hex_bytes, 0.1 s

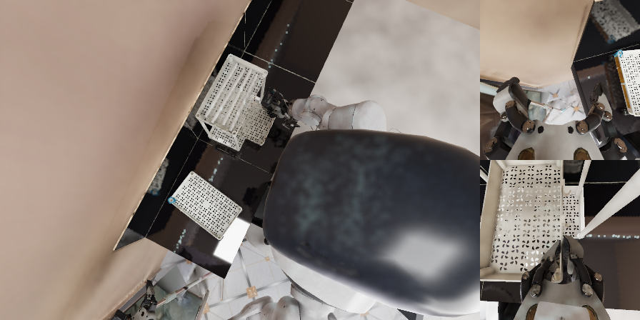R 110 969 401, -70 64 32, 41 1 91, 4. L -360 830 -334, -61 59 53, 65 0 76, 120. Camera 1062, 0 99 16, 100 0 0

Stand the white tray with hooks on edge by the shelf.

7FD8027F9800800800FFF800800800800800800000
